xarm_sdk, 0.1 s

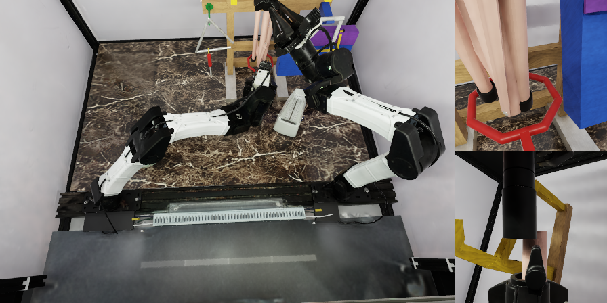R 337 -136 465, 56 59 58, 62 -76 19, 17. L 365 -140 185, 95 -27 -18, -28 -96 -4, 51. Camera -189 -3 878, 38 -1 -92, -4 -100 -1
right.set_servo_cartesian([337.5, -135.7, 465.5, 18.0, -52.3, -155.5])
right.set_gripper_position(154)
left.set_servo_cartesian([364.6, -140.5, 184.8, -168.5, -79.4, -27.8])
left.set_gripper_position(457)

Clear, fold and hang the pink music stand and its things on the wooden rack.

right.set_servo_cartesian([348.2, -128.1, 446.4, 18.6, -55.3, -156.0])
right.set_gripper_position(0)
left.set_servo_cartesian([364.6, -140.5, 184.4, -168.4, -79.4, -27.8])
left.set_gripper_position(91)
